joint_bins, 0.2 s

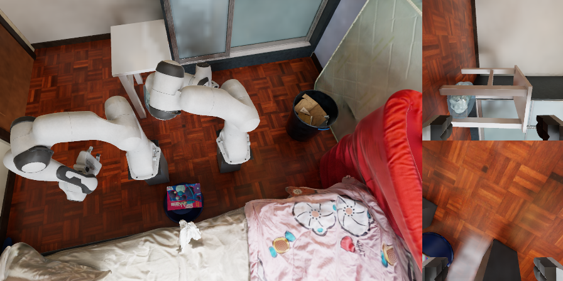R joints 101 54 -57 -153 89 123 -23, 260 -136 -26, -27 3 -96, 47 -87 -16, 78. L joints 105 61 2 -122 -57 93 138, 85 547 -70, 95 -31 -5, 5 -2 100, 77. Camera -542 -30 1188, 42 -7 -90, -18 -98 0

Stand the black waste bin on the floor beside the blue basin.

123 129 123 128 125 129 131 255 128 128 128 128 128 128 128 255
